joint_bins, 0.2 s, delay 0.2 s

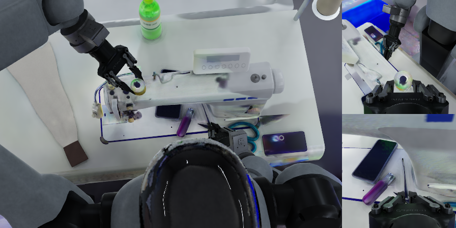R joints -97 42 -9 136 48 -22 47, 264 -119 43, 65 20 -74, 17 -98 -12, 9. L joints 116 51 -63 -103 -62 -18 64, 329 83 281, -38 -47 -80, -74 67 -4, 38. Camera -5 31 1259, 25 -3 -97, -10 -99 0

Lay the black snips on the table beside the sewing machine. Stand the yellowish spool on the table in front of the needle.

131 123 125 129 129 129 125 0 121 121 133 116 132 135 122 0
